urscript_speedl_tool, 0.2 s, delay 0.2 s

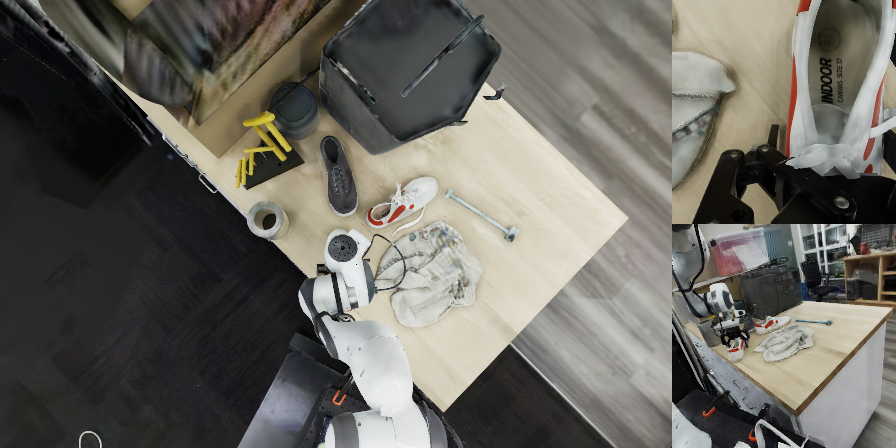R 20 1486 -24, 2 98 -18, -99 0 -10, 87. Camera 1493, 0 100 8, 100 0 0

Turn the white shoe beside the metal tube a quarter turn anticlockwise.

speedl(in_tool([0.008, -0.012, -0.098, 0.00, 0.00, 0.00]), a=5)
rq_move(0)
